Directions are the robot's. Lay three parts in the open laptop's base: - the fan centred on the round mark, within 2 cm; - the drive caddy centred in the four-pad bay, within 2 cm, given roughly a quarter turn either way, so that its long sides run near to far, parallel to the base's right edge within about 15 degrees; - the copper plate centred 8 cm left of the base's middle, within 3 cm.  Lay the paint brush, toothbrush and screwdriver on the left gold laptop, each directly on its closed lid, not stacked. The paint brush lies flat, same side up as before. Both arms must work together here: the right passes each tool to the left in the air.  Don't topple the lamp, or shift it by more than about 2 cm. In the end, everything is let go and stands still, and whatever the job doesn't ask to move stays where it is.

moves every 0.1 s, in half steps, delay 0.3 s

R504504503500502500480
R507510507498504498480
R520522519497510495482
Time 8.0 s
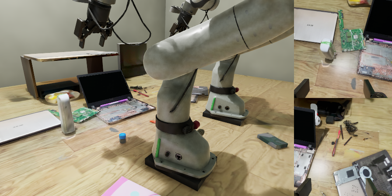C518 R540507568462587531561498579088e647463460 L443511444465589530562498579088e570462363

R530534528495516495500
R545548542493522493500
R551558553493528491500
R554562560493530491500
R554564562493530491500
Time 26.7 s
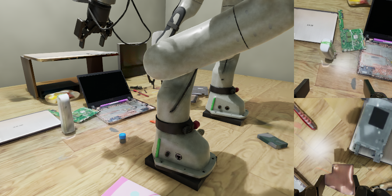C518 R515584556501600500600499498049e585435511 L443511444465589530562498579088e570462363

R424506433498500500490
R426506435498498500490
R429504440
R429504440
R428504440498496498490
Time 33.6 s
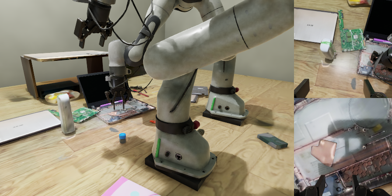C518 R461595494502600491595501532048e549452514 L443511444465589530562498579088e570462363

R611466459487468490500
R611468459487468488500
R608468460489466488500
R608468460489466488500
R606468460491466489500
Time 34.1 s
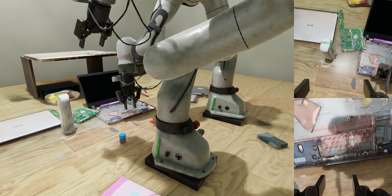C518 R478592486510598482584501554048e558446513 L443511444465589530562498579088e570462363

R606468462491468489500
R604470462492468487500
R604472464492468487500
R597480467494468487500
R587486471493472489500
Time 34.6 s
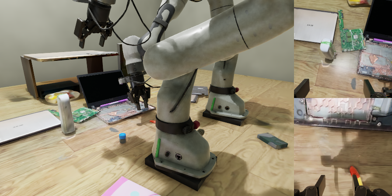C518 R495589477521595479569501572048e565442509 L443511444465589530562498579088e570462363

R576490476495478491500
R555490483497488494500
R546492486497490494500
R542492488499492494500
R540492487499492494500
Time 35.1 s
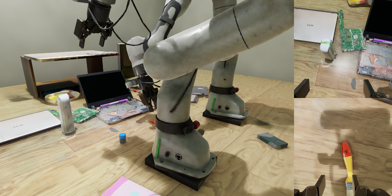C518 R509588471531593480553500585048e569439506 L443511444465589530562498579088e570462363

R538492487499492494500
R534492486499492494500
R530492488499494496500
R530494488499494496500
R532494488499494496500
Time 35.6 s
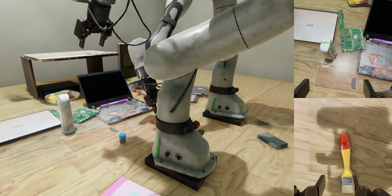C518 R514589469535592481547500588048e569439505 L443511444465589530562498579088e570462363

R530494488499496494500
R526492489
R519492491
R515490492
R515490492
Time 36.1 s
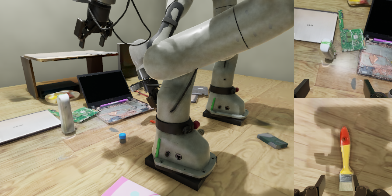C518 R517589468537591481544501590048e569439505 L443511444465589530562498579088e570462363

R515490492
R515490492
R511492493
R506492497
R504494503
R501494506
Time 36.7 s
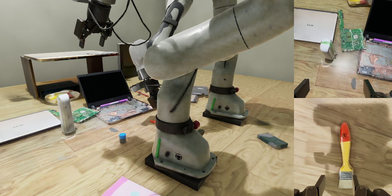C518 R518589467539590481543500590048e570439504 L443511444465589530562498579088e570462363

R501498508
R501500506
hold
hold
hold
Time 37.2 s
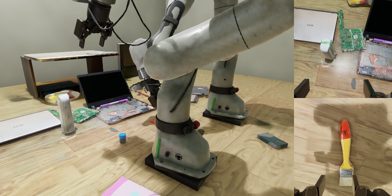C518 R519588467539590481544500590048e571439503 L443511444465589530562498579088e570462363

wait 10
R498508502
R499514506
R500530512
R500548516
R500562514
R500568514
R501558508
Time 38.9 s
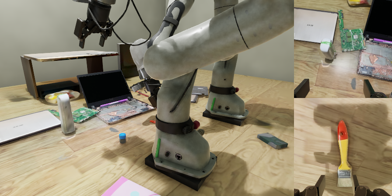C518 R519589468538590481544500590048e570439504 L443511444465589530562498579088e570462363

R499552504
R496544501
R494534503506496503500
R492530501506498503500
R492528501506498501500
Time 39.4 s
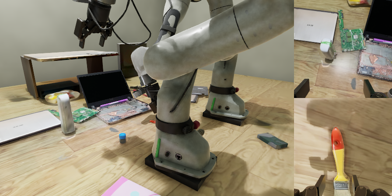C518 R520598470539590479545502590048e563442508 L443511444465589530562498579088e570462363

R494522503
R492524503
R490524503
R490524501
R490522499
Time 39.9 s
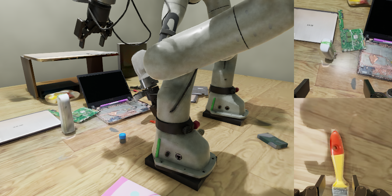C518 R521602470539590480543502590048e560444509 L443511444465589530562498579088e570462363

R488520498
R488518500
R488516500
R488516500
R488514500
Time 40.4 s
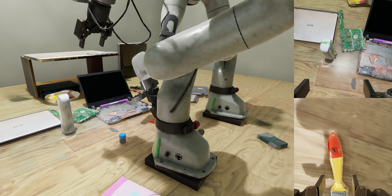C518 R521604470539590480543501590048e558445510 L443511444465589530562498579088e570462363

R488512498
R488512498
R488512500
R490510499
R494508499
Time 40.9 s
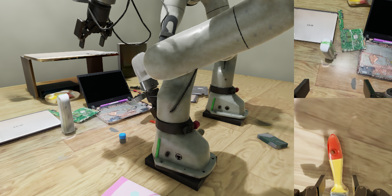C518 R521604470539590480543501590048e557446510 L443511444465589530562498579088e570462363

R496504499
hold
hold
R500498502
R502496502
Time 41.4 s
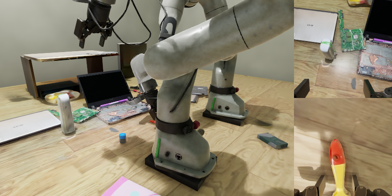C518 R519606470539590482543500590048e555447511 L443511444465589530562498579088e570462363

R502496502
R502496502
R502496502
R502496502
R502496502
R502498502
R502498502
R502498502
R502498502
R502498502
R502498502
R502498502
hold
R504498503
R504498501
R504500501
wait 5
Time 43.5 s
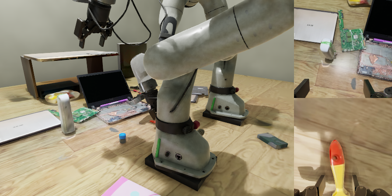C518 R519606470539591482543500590048e555447511 L443511444465589530562498579088e570462363

R500500500500500500460
R500500500500500500460
R500500500500500500460
R500500500500500500469
R500500500500500500481
R500500500500500500481
R500500500500500500481
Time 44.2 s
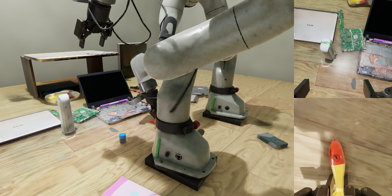C518 R519606470538591482543500590020e556447511 L443511444465589530562498579088e570462363

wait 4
R500496500
R500494500
R500480500
R500468500
R502448498
R503434496
R505430497
R505432497
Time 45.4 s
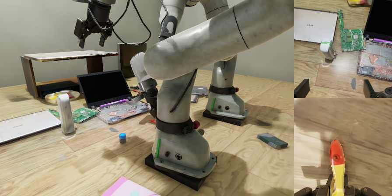C518 R519604471538591483543499590020e557446510 L443511444465589530562498579088e570462363

R506446497
R505462495
R505476493492500501490
R503484490492500499490
R503490490492500499490
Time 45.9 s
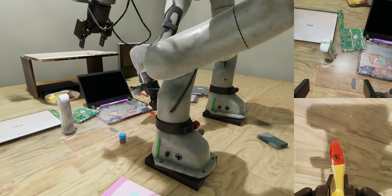C518 R519594471538591485543497590020e566441506 L443511444465589530562498579088e570462363

R502492488492500499490
R502492488490500499490
R500492486490500499490
R500492488492500499490
R499492490494500499490
R499494494
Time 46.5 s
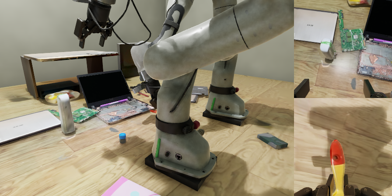C518 R519592472538591485543497590020e569439504 L443511444465589530562498579088e570462363

R499494496
R498496498
hold
hold
hold
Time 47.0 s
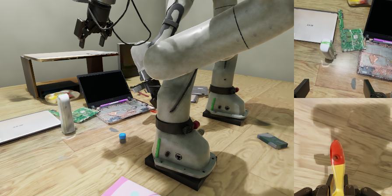C518 R520591470538591482543500590020e570439504 L443511444465589530562498579088e570462363

hold
R494498501500502500490 L501502504500502500484
R487494504500506500490 L505504507500504500484
R472482512500514500490 L512512518498512498484
R459470519500520500490 L519518527496518497500
R446458527500526500490 L527528538497524495500
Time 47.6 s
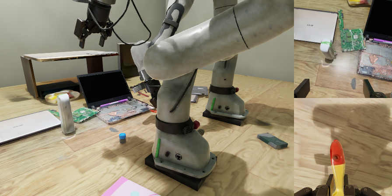C518 R519591470538591482544500590020e570439504 L443511444465589530562498579080e570462363

R437450534502532498490 L532536547495530493500
R432448537502536498490 L536540549495532493500
R430448537502538498490 L535542551497532494500
R430448537502540498490 L535540553497532494500
R433450535503540496490 L533540553499534494500
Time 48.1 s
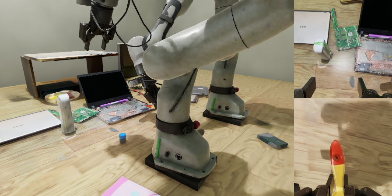C518 R512585474535591476554501584020e572438505 L446513449468590531570500571071e567461361

R433450535503540496490 L533538555499534494500
R433450535503540496490 L533538555499534494500
R430450537503540496490 L535538555499532494500
R430450537503540496490 L535538555499532494500
R430452537503540496490 L535540555497532494500
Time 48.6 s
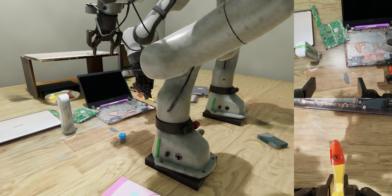C518 R499574480529591469572502570020e574437506 L452520457477592532583501556071e560457358

R430452537503540496490 L533540553497532494500
R432452539501540496490 L533540553497532494500
R432452539501540496490 L533538555497532494500
R430454541501540496490 L533536555497532494500
R430454541501542496490 L533534555497532495500
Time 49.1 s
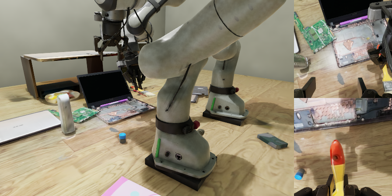C518 R486564486521591464585502552020e575437507 L458526465485593532592501539071e552453357

R430456539501542494490 L529534554497530495500
R430458539499542494490 L525534552499528496500
R432462537499538494490 L518542547499522494500
R437470536497536494490 L512548542501516494500
R452486526497526494490 L506536531501510496500
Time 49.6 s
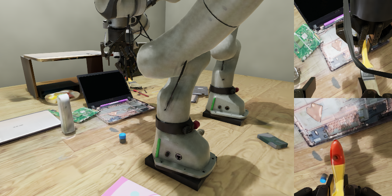C518 R474553493511591460595502532020e575437508 L464533473492595531598502521071e543447360

R463500519497520494490 L504540527501506496500
R472508514497516494490 L503538523
R476512513497514494490 L504534519
R480514511497512494490 L506536517
R483516510497510494490 L506534515
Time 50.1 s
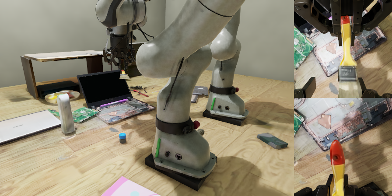C518 R467545497505591459598502518020e575438509 L465540479494595530599502513071e536443365

R485518510497508494490 L508532513
R485518510497508494490 L509526509
R485518510499508494490 L509524509
R487516508499506496490 L509524509
R491512505 L509522509
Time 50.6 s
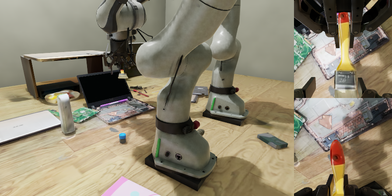C518 R466545497505591459599502515020e574438510 L464544481495596529599502513071e533440370

R495508503 L509522509
L509520507
L507516505
L507512505
R504498503 L509510505
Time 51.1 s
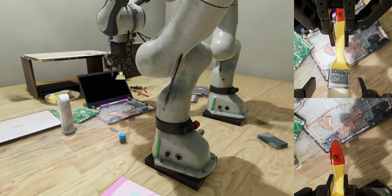C518 R464547499505590456599500512020e571439512 L464547482495596529599502513071e532439372

R505500507 L509508505
R505500507 L510508503505500497460
R505498507 L508508503503500496460
R503498505 L504506501502500498460
R504498503 L502502500500500500460
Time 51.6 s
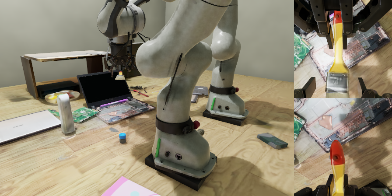C518 R463547498506590457599500512020e571439512 L465548482495595530599501513070e531439372

L502500500500500500461
L502502498500500500461
L502502498500500500462
hold
hold
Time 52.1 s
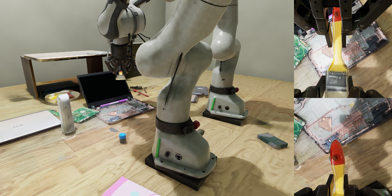C518 R463547499506591458599500513020e571439512 L465549483496595531599500513039e531439372

hold
hold
hold
hold
hold
hold
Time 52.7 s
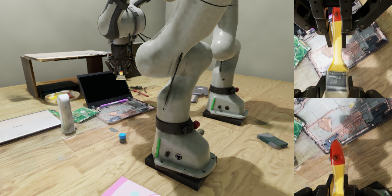C518 R464547499506591458599500512020e571439512 L466549483496595531599500512039e531439372

R498498498498500500534
R498498498498500500534
R498498498498500500534
R498500498498500500524 L496496499
R500502498498500500512 L494492503
R501504496 L494490503
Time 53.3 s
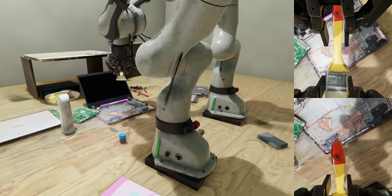C518 R464547499505591459599500512036e572439512 L466550482497595531599500512039e531439372

R501504496 L494490503
R501504496 L495492503
R501504496 L497492504
R500504498 L497492504
R498502498 L500494502
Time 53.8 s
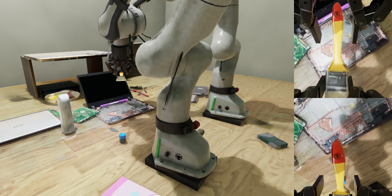C518 R464547499505591459599500512054e572439511 L466550482496595531599500513039e531439372

hold
R498494502 L499502492
R497488506 L496504485
R498478518 L484510470
R498466530 L474516456
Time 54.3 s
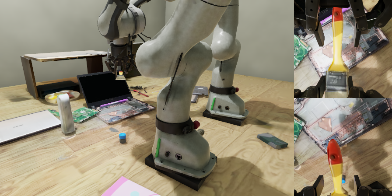C518 R464547499505591458599500512054e572439511 L465549483496595531599500513039e531439372

R501470549500496500485 L457524448498498500490
R503476565500492500485 L445530444498496500490
R511496580500488500486 L432528450498494500490
R516514591502484500500 L421528457498492502490
R519528595504482501500 L414518466496492501490
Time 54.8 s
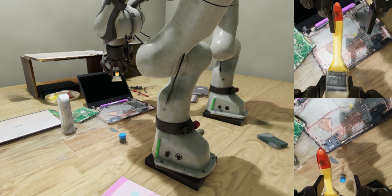C518 R464545501505590457599500512046e572439512 L460550478496595532599499514039e531439372

R519536597504482499500 L407508471494492503490
R521538598504482499500 L403494475492492503490
R523538598504480499500 L398486476492490503490
R525536598504480499500 L401486472490490501490
R525534598505480497500 L401488470490492501490
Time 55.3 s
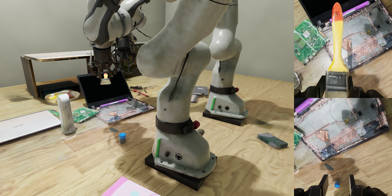C518 R468547515507590457598501518039e572440516 L447550471495594534598498521039e529438374

R525534598505480497500 L401496468490492501490
R525532600505480497500 L399504468490492501490
R525534600504480499500 L400512466490492499490
R525534600504480499500 L399518468490492499490
R527534601504480499500 L399520470490492497490
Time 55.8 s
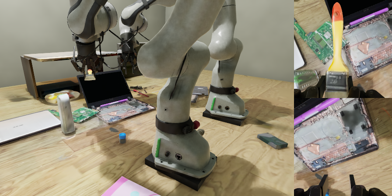C518 R473554531510590457597501526039e570442521 L430545467491594534596499529039e525436379

R527534601505480497500 L399520474492490497490
R527534601505480497500 L400520478492490497490
R527534601505480497500 L400520478492490497490
R527536601503480496500 L400520480492490497490
R529536601503480496500 L400518480494492497490
